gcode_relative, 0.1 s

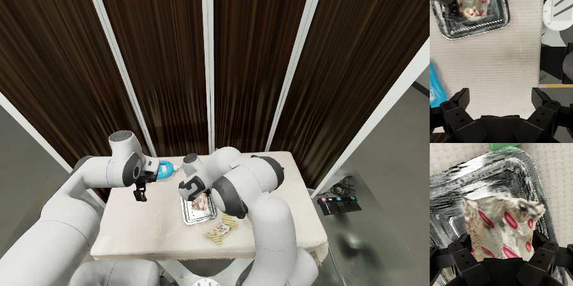R 464 35 26, -2 -9 -100, -12 -99 10, 77. L 330 247 300, -1 -1 -100, -100 -1 1, 85. Camera -116 -49 1058, 70 0 -72, 0 -100 0

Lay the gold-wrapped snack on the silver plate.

T1 G91 G1 X0.1 Y0.1 Z7.9 A0.0 B0.0 C0.0 S77.0
